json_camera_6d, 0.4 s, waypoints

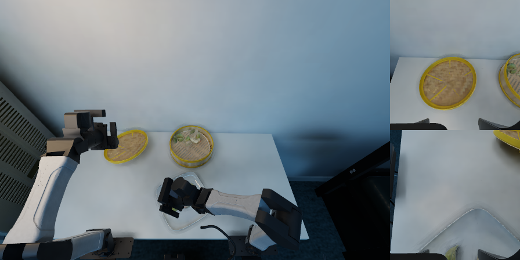R -110 330 779, -75 28 60, 20 -77 60, 74. L -359 54 710, -4 -16 99, 100 -1 4, 74. Camera 893, 3 -63 -77
{"right": {"position": [-0.110, 0.330, 0.779], "rotation": [-0.634, -0.568, -0.525, 0.196, -0.775, 0.601], "gripper": 0.074}, "left": {"position": [-0.359, 0.054, 0.710], "rotation": [-0.007, -0.988, -0.157, 0.999, -0.013, 0.038], "gripper": 0.074}}

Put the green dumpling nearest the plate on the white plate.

{"right": {"position": [-0.031, 0.289, 0.744], "rotation": [-0.461, -0.626, -0.629, 0.337, -0.779, 0.528], "gripper": 0.074}, "left": {"position": [-0.359, 0.054, 0.711], "rotation": [-0.007, -0.988, -0.157, 0.999, -0.013, 0.038], "gripper": 0.074}}
